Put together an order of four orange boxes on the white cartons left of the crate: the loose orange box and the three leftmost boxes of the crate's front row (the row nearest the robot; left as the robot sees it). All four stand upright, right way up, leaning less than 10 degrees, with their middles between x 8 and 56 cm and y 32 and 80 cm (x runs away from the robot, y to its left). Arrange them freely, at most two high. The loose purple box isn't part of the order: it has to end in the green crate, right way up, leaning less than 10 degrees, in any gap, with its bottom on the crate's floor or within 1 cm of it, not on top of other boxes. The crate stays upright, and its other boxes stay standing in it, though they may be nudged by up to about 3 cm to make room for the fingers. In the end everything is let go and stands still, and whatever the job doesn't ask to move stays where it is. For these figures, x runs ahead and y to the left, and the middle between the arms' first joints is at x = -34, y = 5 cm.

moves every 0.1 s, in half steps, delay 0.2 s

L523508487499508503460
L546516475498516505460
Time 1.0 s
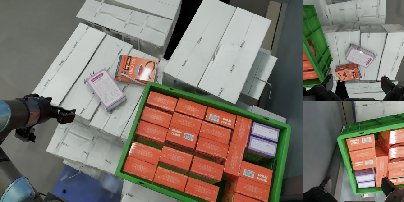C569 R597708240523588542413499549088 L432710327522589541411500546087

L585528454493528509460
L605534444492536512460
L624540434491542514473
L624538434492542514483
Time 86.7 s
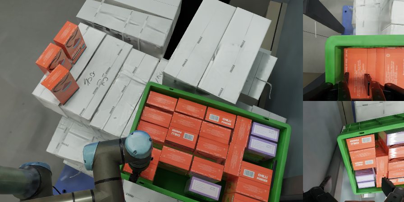C569 R597708240523588542413499549088 L493763283497600491532510594038

L496504506501500502508
L497506508501500502508
L498504505
L498504505504500500500
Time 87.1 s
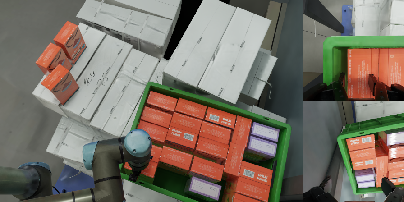C569 R597708240523588542413499549088 L493763284497600491532509594047

L497504503508500499500
L498506505512500497500
L499506503512500497500
L499506503512498497500
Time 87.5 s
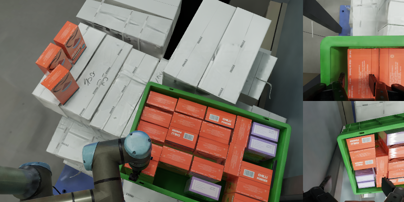C569 R597708240523588542413499549088 L493764285499600495532505594047

L499506503514500497500
L498504505514500497500
L496502506516500496500
L495500504510500498500
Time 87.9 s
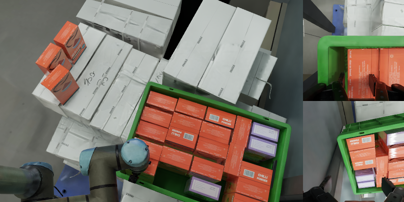C569 R597708240523588542413499549088 L493764285501600504532496595047

hold
hold
hold
L500500500
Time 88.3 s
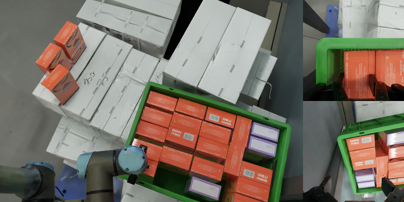C569 R597708240523588542413499549088 L493764286502600509532491594047

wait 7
L505500502
L510498505504500499500
L513500510
L510502515
L504504511498500501509
L501504504498500501509
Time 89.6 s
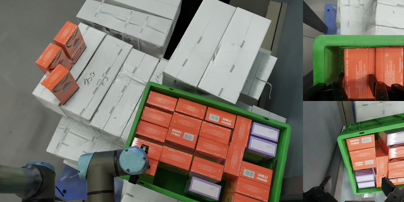C569 R597708240523588542413499549088 L494764287503599510532490594047

L499504496498500501513
L498506494498500501506
L498506494496498501510
L499504496494498502506
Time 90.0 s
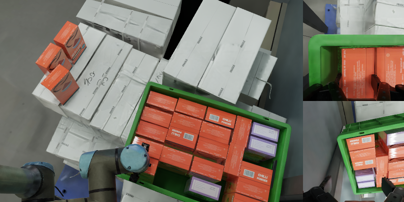C569 R597708240523588542413499549088 L494765288502600509533491594060

L499504498494500502505
L500504500493500503500
L500506500487500505500
L500508500481500507500
